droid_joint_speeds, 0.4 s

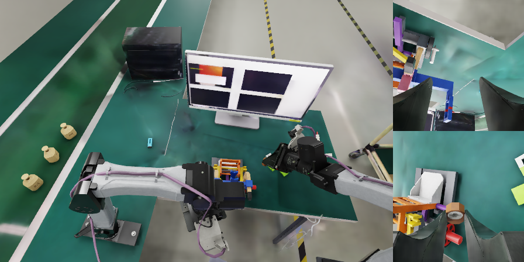R joints 38 94 52 7 -5 39, 329 -119 115, 60 56 -57, 23 -80 -55, 22. L joints -80 101 95 -82 -5 71, 102 117 186, 10 -1 -99, -47 88 -6, 59. Camera -141 80 869, 60 11 -79, 18 -98 0

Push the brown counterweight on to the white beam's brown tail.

[0.15, -0.05, -0.07, 0.40, -0.05, 0.27, 1.00, 0.28, -0.06, 0.11, 0.02, 0.38, 0.03, 0.32]
